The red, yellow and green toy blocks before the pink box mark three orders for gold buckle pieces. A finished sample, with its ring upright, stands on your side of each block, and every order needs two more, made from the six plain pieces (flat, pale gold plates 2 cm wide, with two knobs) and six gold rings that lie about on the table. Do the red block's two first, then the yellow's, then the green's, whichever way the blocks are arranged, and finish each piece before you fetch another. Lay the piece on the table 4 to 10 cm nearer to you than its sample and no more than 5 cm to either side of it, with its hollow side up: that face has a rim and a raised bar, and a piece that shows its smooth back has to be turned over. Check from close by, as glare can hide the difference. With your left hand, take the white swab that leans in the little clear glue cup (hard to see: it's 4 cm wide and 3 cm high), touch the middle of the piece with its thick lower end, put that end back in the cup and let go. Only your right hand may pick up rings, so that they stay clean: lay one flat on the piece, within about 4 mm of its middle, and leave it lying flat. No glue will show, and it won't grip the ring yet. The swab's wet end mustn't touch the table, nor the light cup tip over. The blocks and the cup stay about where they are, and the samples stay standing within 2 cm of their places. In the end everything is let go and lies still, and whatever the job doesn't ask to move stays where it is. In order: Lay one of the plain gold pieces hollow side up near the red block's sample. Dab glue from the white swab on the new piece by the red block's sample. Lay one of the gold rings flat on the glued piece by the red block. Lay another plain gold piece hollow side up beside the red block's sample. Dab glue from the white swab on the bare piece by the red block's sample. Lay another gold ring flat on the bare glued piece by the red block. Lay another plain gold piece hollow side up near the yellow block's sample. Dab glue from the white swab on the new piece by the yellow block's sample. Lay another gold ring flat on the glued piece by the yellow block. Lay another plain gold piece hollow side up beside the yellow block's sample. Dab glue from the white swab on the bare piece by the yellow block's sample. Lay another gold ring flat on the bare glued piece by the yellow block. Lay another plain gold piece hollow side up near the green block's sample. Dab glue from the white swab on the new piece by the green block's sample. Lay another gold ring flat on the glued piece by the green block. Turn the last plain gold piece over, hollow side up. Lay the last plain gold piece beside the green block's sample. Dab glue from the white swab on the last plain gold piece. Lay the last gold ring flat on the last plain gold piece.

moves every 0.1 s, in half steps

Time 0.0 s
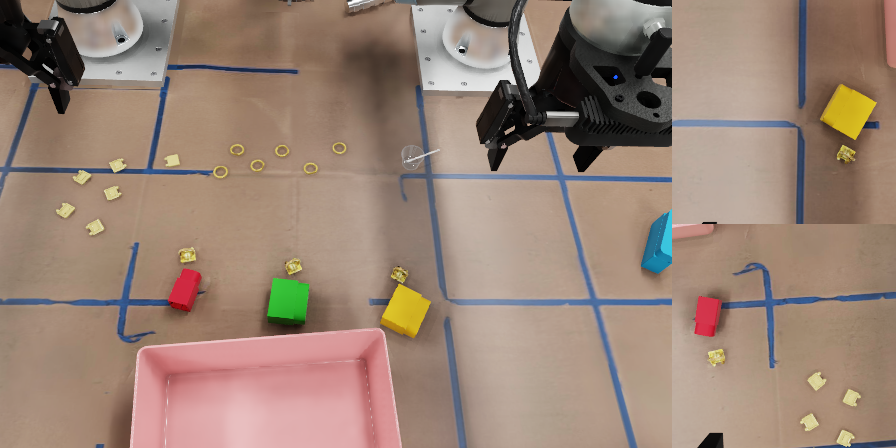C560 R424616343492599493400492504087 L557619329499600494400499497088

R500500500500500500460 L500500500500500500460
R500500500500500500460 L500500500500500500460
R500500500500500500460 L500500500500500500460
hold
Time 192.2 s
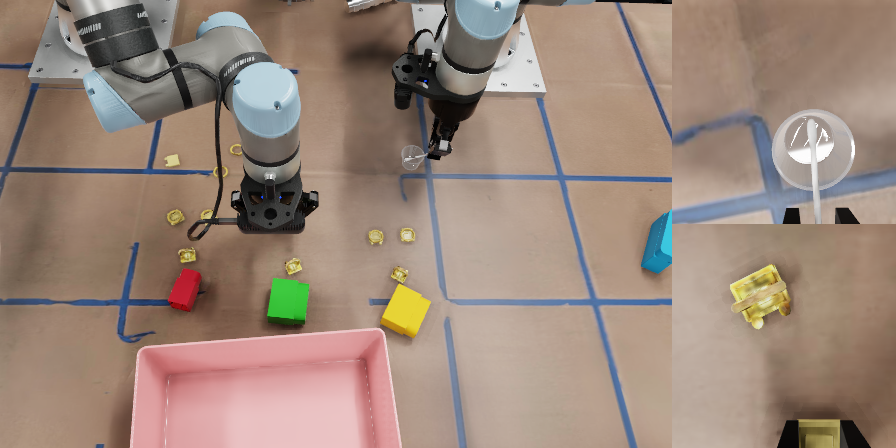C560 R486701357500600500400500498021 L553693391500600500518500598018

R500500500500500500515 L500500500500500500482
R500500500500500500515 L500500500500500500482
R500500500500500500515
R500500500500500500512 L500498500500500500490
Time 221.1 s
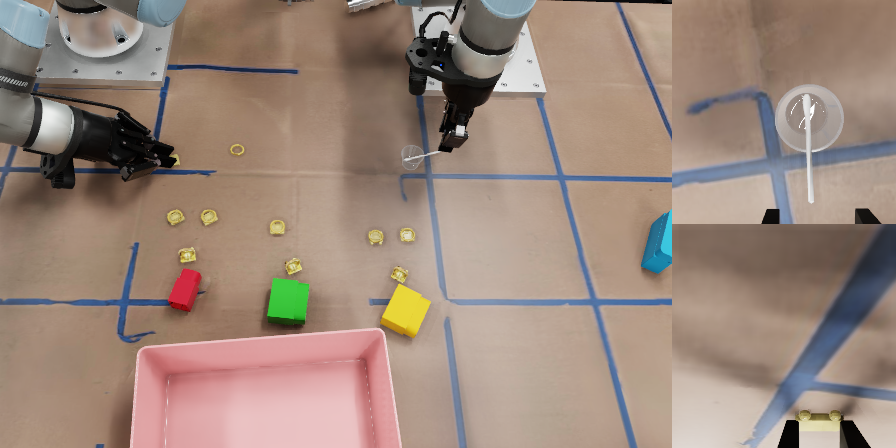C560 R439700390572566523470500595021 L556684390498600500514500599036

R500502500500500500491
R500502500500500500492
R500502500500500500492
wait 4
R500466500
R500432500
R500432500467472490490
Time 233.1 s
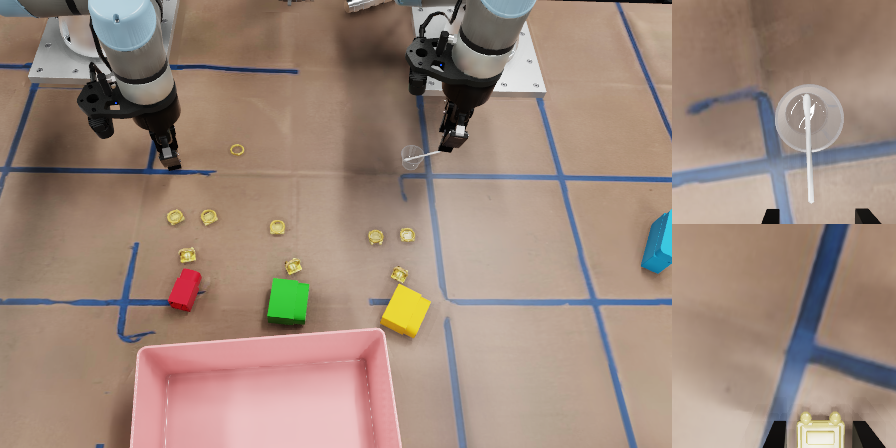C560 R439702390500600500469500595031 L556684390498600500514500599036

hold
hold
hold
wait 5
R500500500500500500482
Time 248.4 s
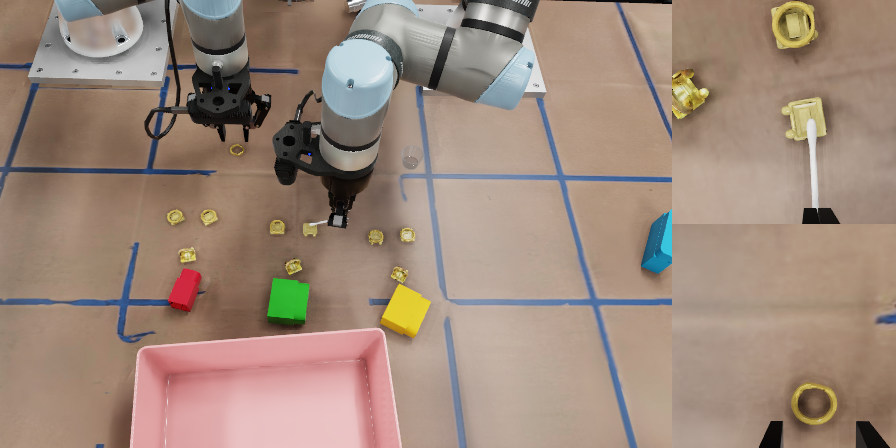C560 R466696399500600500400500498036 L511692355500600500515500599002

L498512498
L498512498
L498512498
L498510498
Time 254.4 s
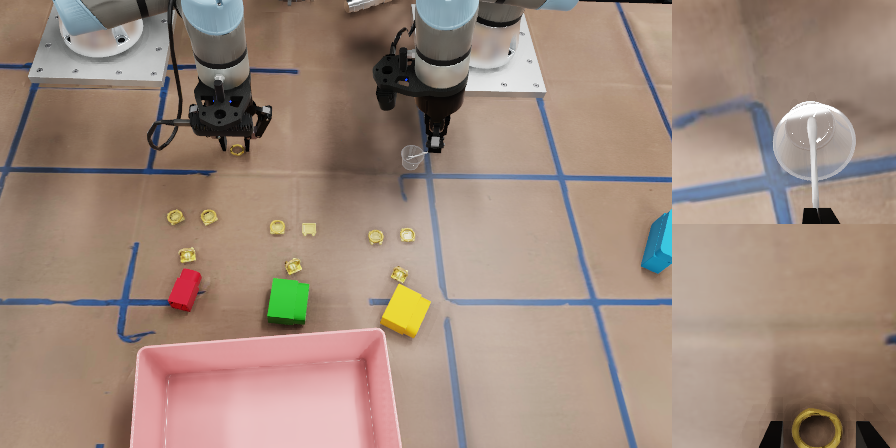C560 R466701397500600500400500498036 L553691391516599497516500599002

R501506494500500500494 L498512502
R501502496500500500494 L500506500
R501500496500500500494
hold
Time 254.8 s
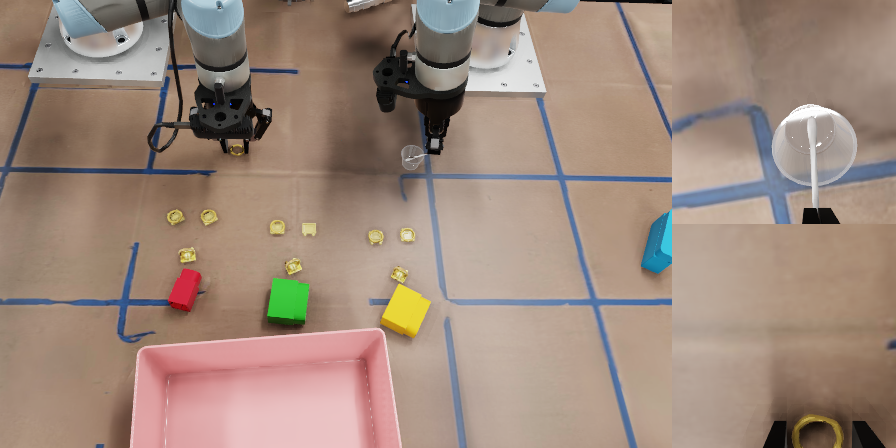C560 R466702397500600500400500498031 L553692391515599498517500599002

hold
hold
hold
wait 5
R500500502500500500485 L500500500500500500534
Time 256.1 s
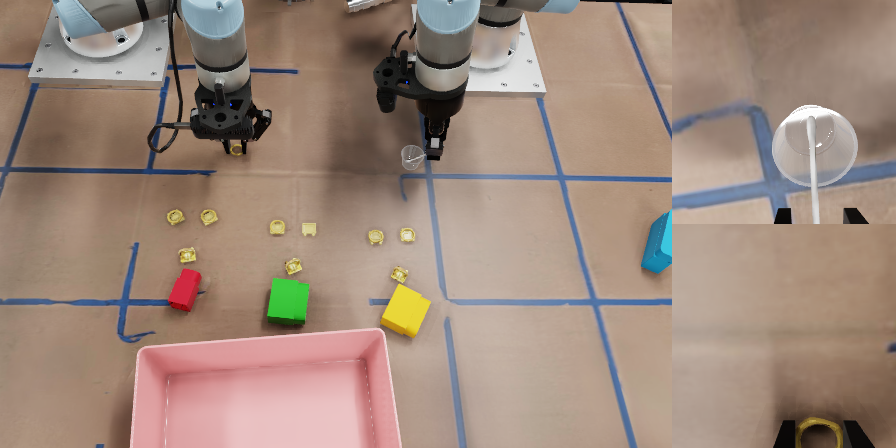C560 R466702396500600500400500498024 L553692391515599498517500599030

R500500500500500500491 L500500500500500500511
R500500500500500500491
hold
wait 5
R500478500 L504470499500500500540
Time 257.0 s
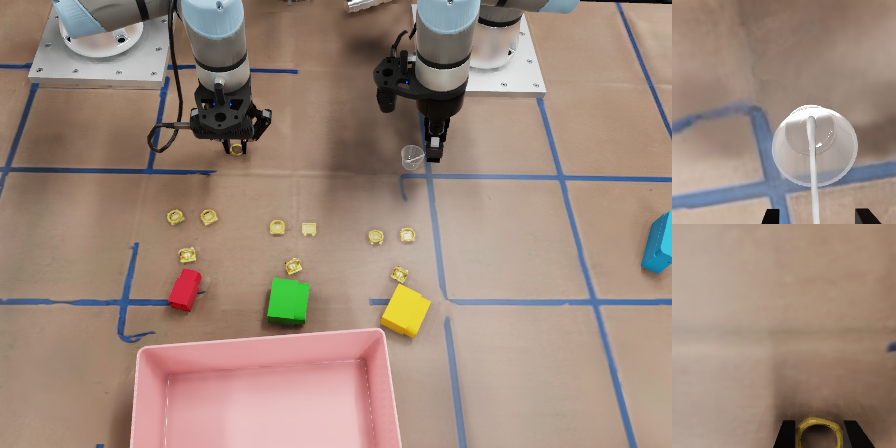C560 R466701397500600500400500498024 L553692391515599498517500599036

R500456500 L511440498500500500540
R502458500 L513434498500500500540
R502464498 L511440496500500500540
R502478498 L509454497500500500540
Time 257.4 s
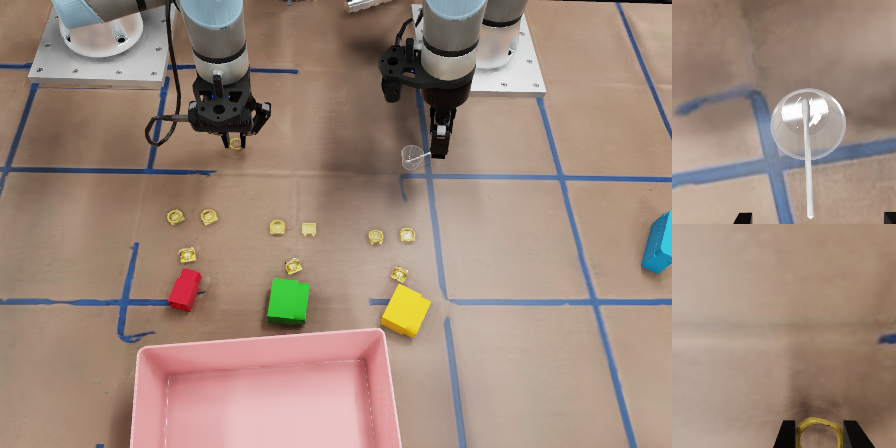C560 R466697397500600500400500498024 L554686391515599498517499599067

R502488498 L507466497500500500528
R500494498 L505472497498500500513
R500496498 L505476497498500500512
L505480497498500500508
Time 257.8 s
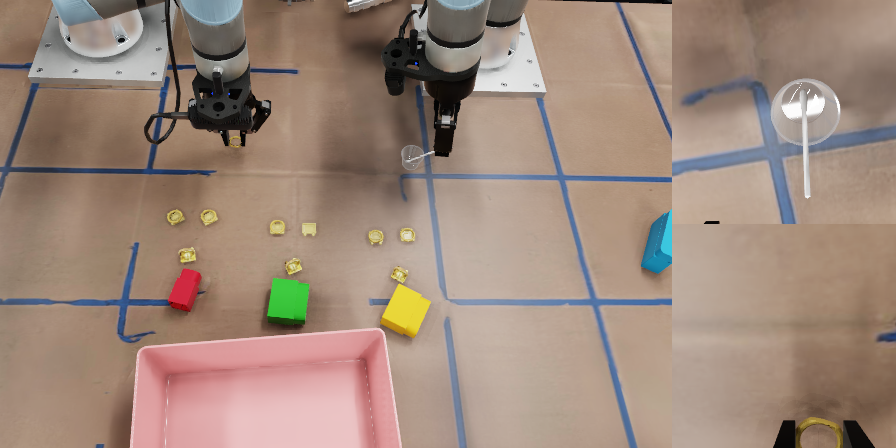C560 R466696397500600500400500498024 L555683391515599498516499599086

L505482497
L503484496
L502486498
L502486498
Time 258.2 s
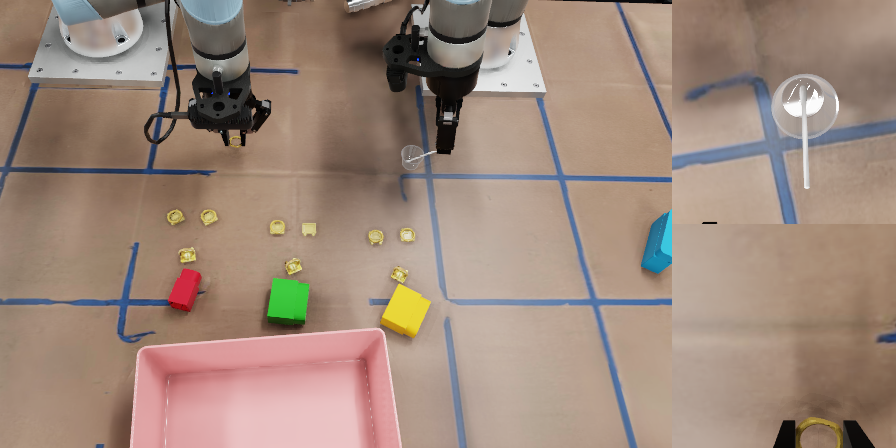C560 R466696397500600500400500498024 L555681391515599498516500599088

L502488498
L503488496
L503488496
L503490496
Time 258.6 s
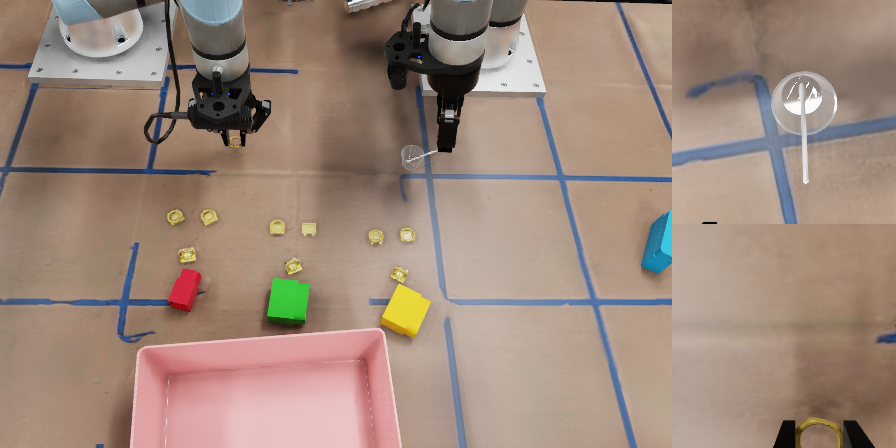C560 R466696397500600500400500498024 L555680391515599498516500599088

L503490496
L502490498
L502490498
L502488498
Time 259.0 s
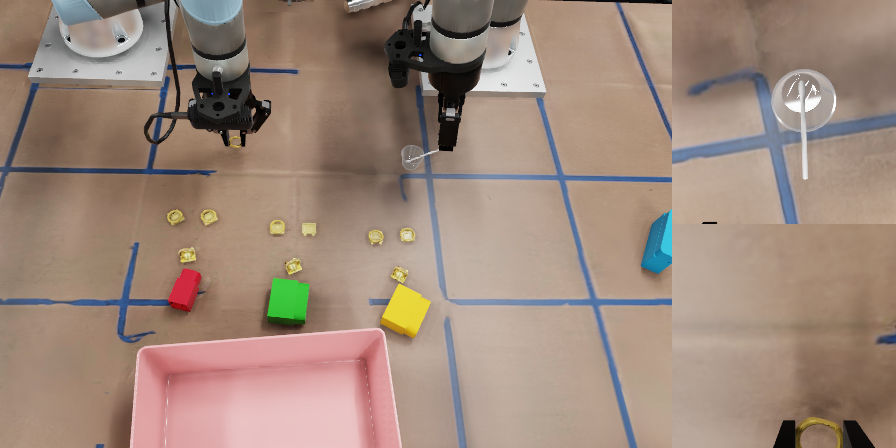C560 R466696396500600500400500498024 L555679391515599498516500599088

L503488496
L503490496
L503492496
L500494498
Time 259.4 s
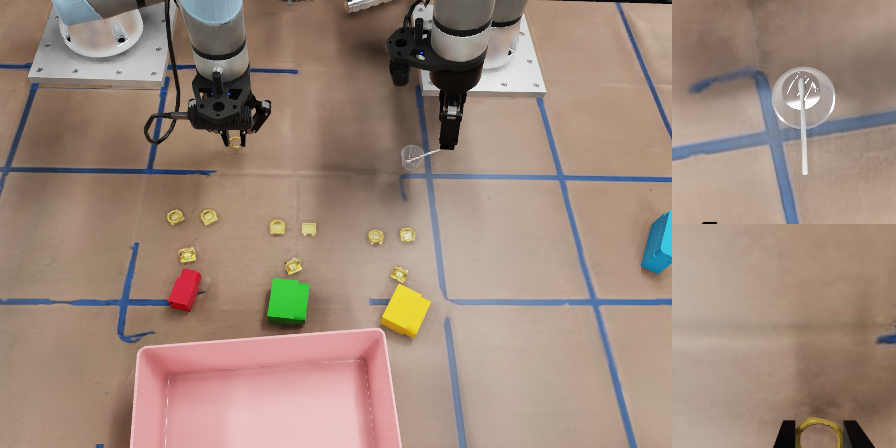C560 R466696396500600500400500498024 L556678391515599498516500599088

L500496498
L500496498
hold
hold
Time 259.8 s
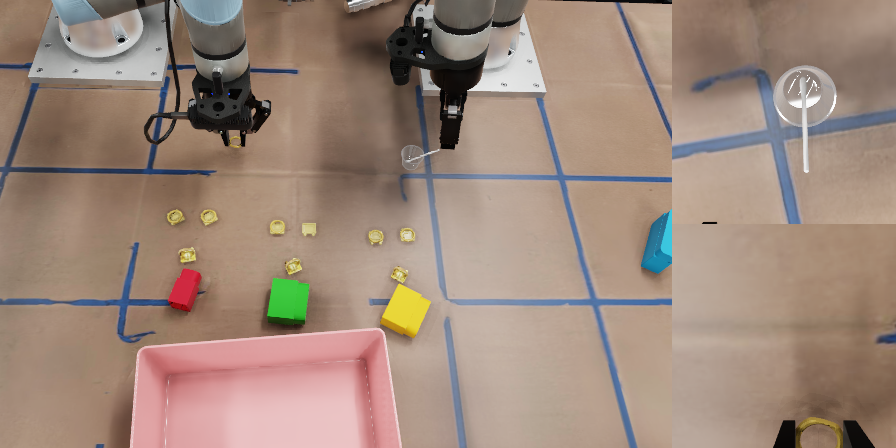C560 R466696396500600500400500498024 L556677390515599498516500599088

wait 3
R508498489
R532494459
R564490416
R602486374
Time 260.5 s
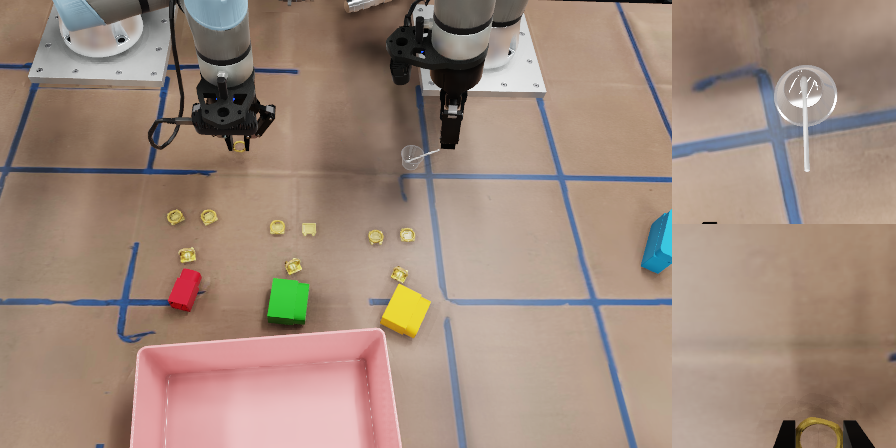C560 R468696394500600500400500498024 L556677390515599497517500599088

R634490341
R656496325
R664504326
R652510347
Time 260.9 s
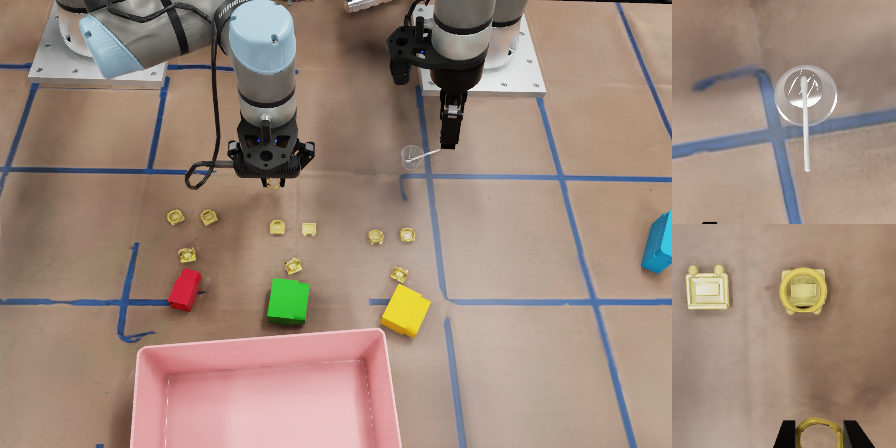C560 R486695372500600500400500498024 L556677390515599497517500599088

R621512382
R583510422
R549508454
R527504476
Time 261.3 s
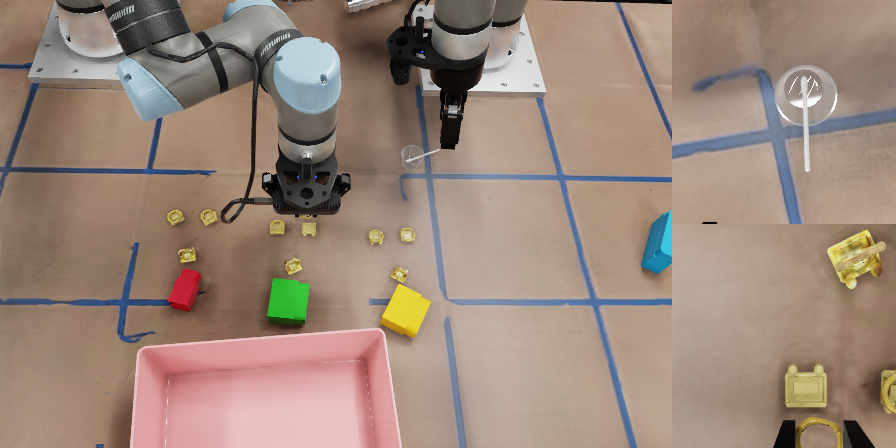C560 R498696362500600500400500498024 L556677390515599497517500599088

R512502488
R507500495
R503500496
hold
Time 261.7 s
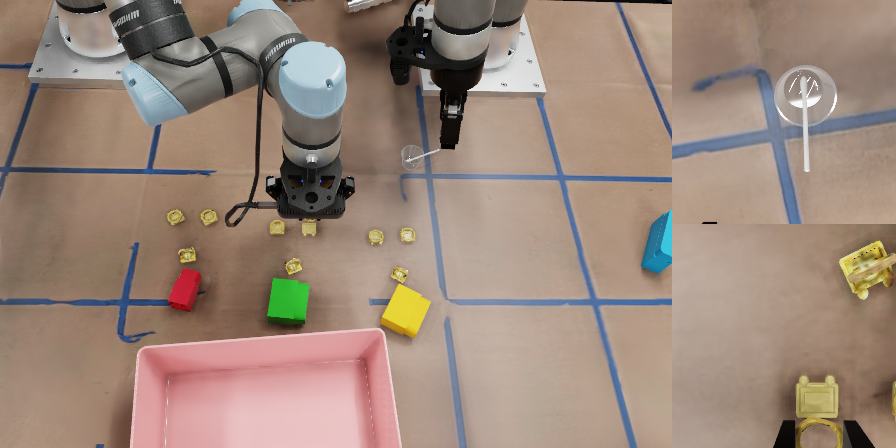C560 R499696360500600500400500498024 L556677390515599497517500599088

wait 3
R499508494
R499518486
R498526477
R499528473
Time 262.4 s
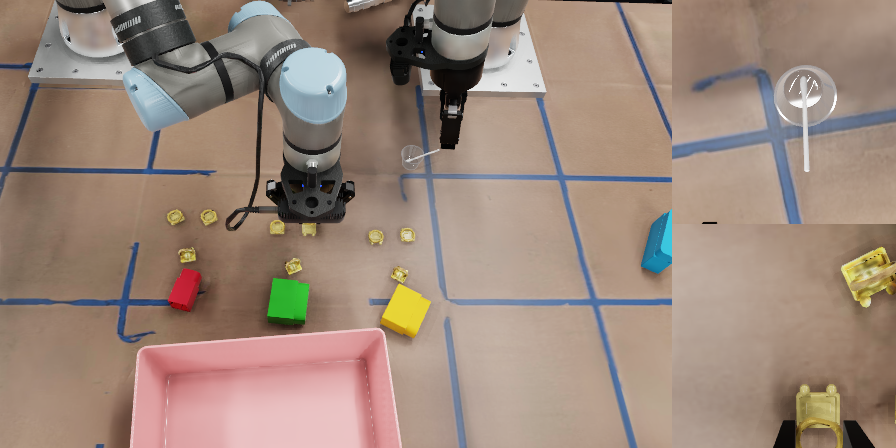C560 R499697359500600500400500498024 L556677390515599497517500599088

R498522479
R499514486
R499508492
R499504494
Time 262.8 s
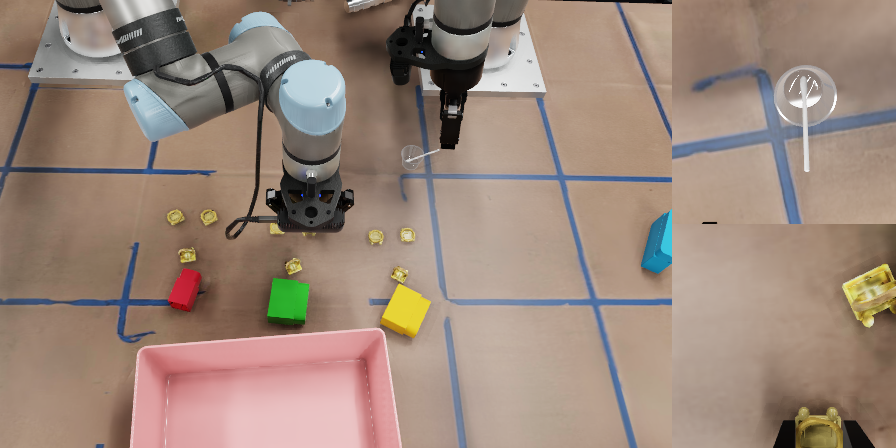C560 R499700357500600500400500498024 L556677390515599497517500599088

R501502496500500500514
R500500498500500500512
R500500498500500500512
R500500500500500500512
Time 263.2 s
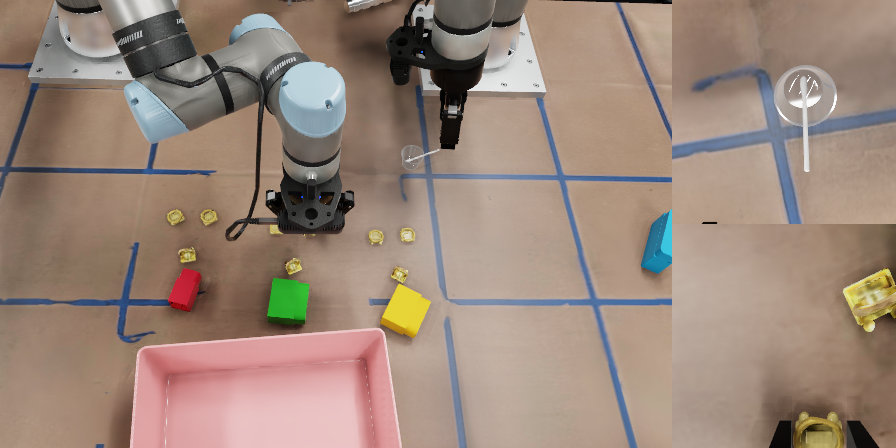C560 R499700357500600500400500498032 L556677390515599497517500599088

R500500500500500500509
hold
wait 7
R499456506
R500414512
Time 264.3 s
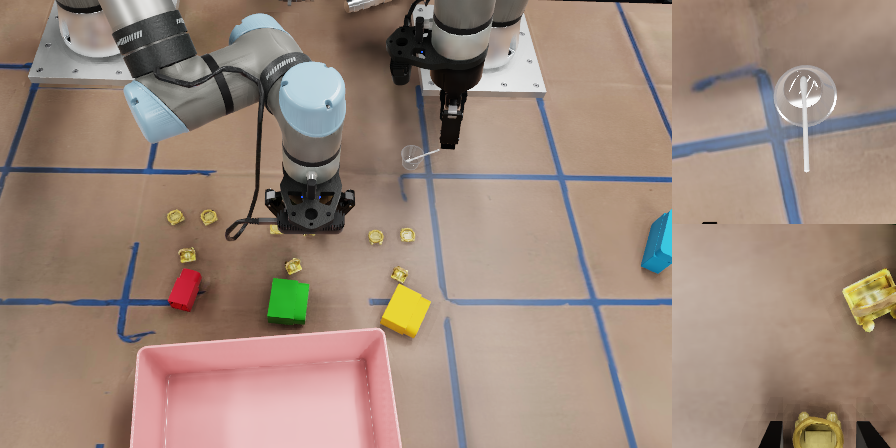C560 R499699357500600500400500498036 L556677390515599497517500599088

R499372518500500500540
R500344520498500500540
R501374518500500500540
R499410514500500500540
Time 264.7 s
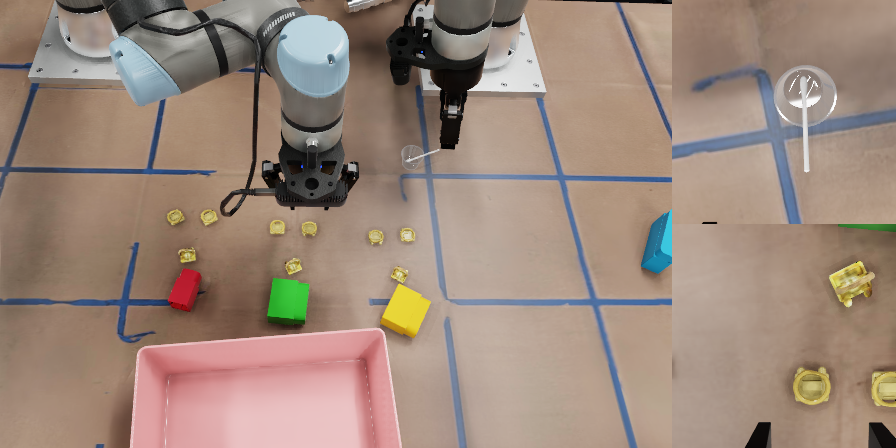C560 R499686359500600500400500498047 L556677390515599497517500599088

R501448508500500500540
R501472504500500500525
R502486502500500500511
R502490500498500500512
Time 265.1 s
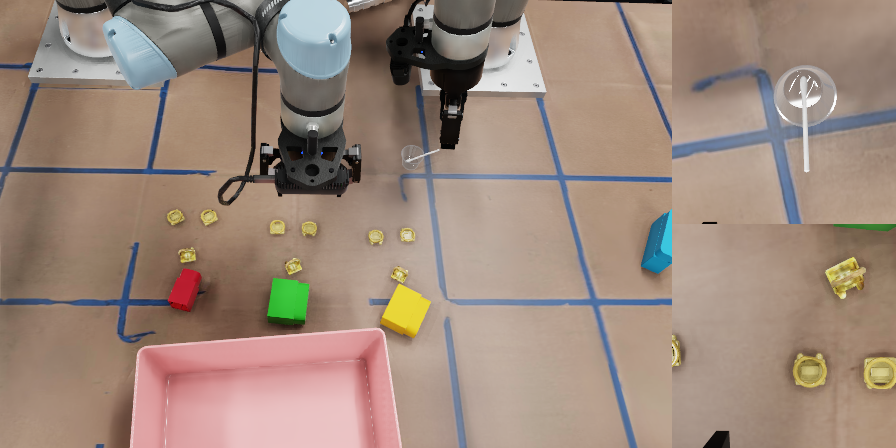C560 R499679360500600501400500498085 L556677390515599497517500599088

R500494500498500500505
hold
hold
hold
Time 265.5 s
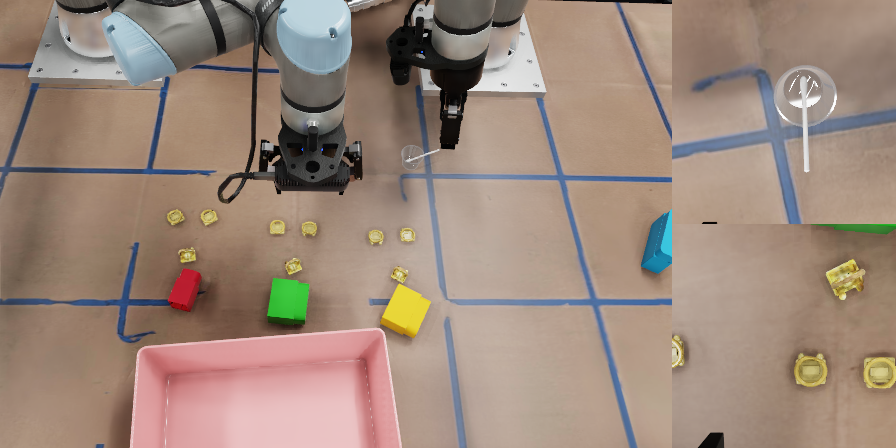C560 R499678359500600500400500498087 L556677390515599497517500599088

R500504502
hold
hold
hold
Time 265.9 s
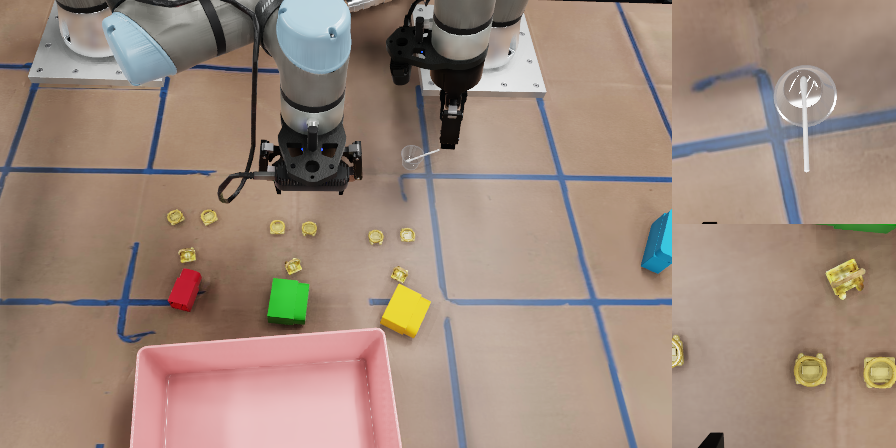C560 R499679360500600500400500498087 L556677390515599497517500599088

hold
hold
hold
hold
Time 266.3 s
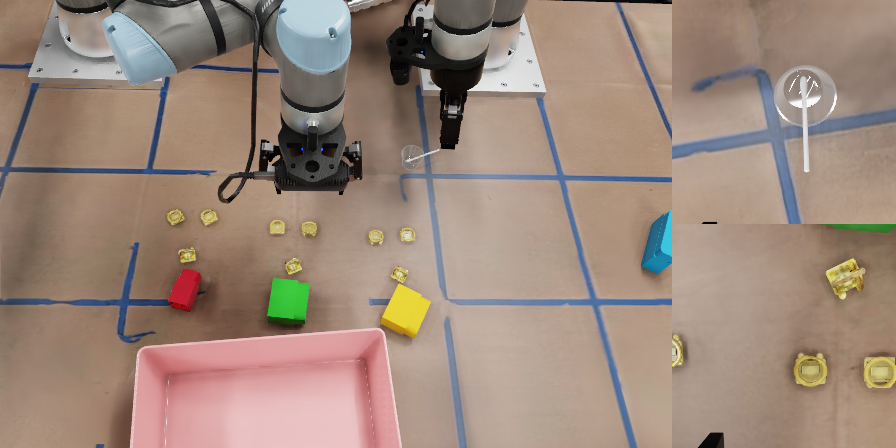C560 R499679360500600500400500498087 L556677390515599497517500599088

hold
hold
hold
hold
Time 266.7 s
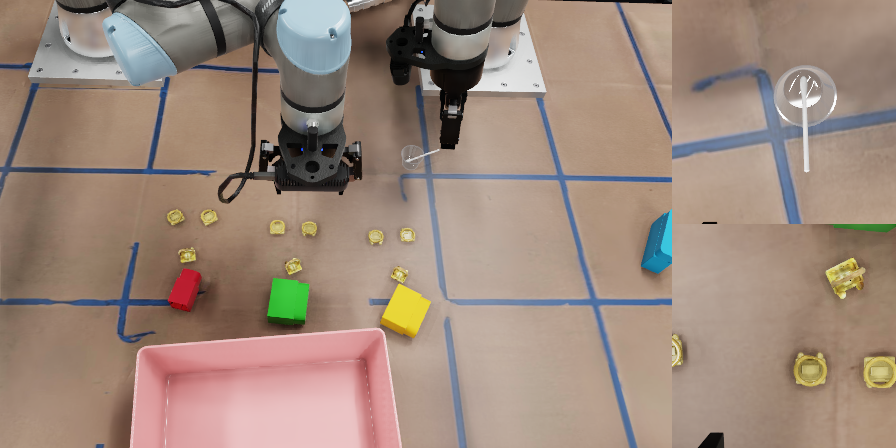C560 R499679360500600500400500498087 L556677390515599497517500599088

hold
hold
hold
hold
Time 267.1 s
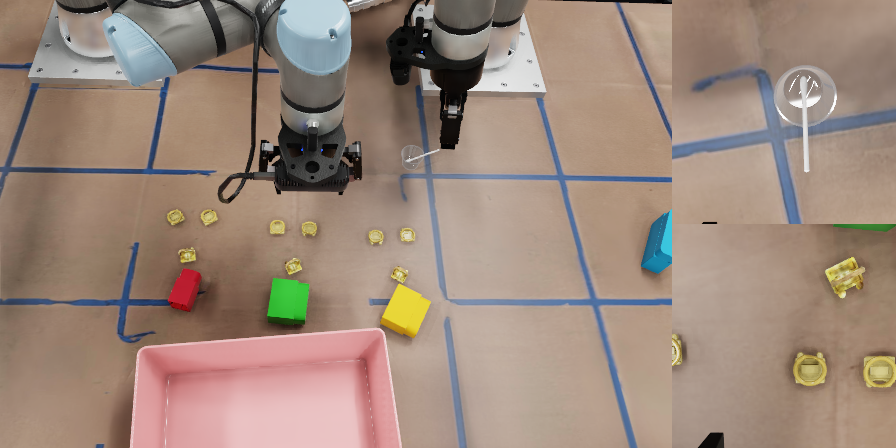C560 R499679360500600500400500498087 L556677390515599497517500599088

done
